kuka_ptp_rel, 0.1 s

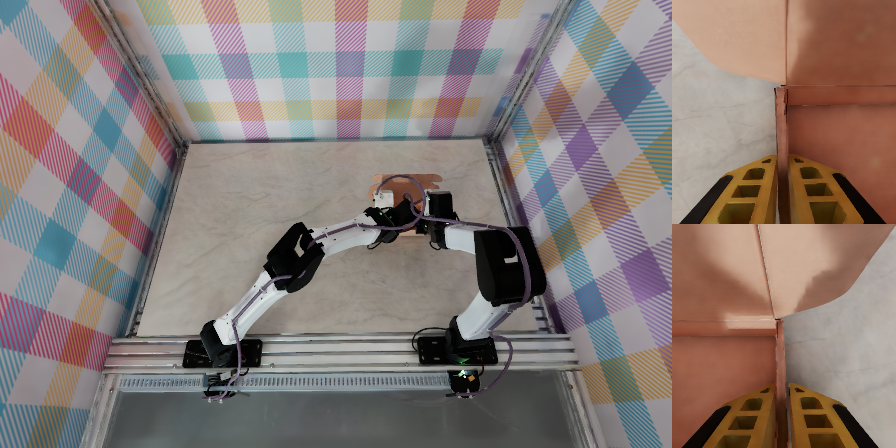R joints 6 96 40 7 4 5, 391 -275 33, 65 0 -76, -1 -100 0, 6. L joints -57 145 120 -38 -34 -47, 393 -129 32, 67 0 -75, -2 -100 -2, 6. Camera -162 0 963, 50 0 -86, -1 -100 -1

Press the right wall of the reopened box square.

R: PTP_REL {A1 0.00, A2 0.00, A3 0.00, A4 0.00, A5 -0.07, A6 0.00}
R: GRIP(19.4)
L: PTP_REL {A1 0.00, A2 -0.02, A3 0.19, A4 -0.15, A5 -0.05, A6 0.06}
L: GRIP(20.1)
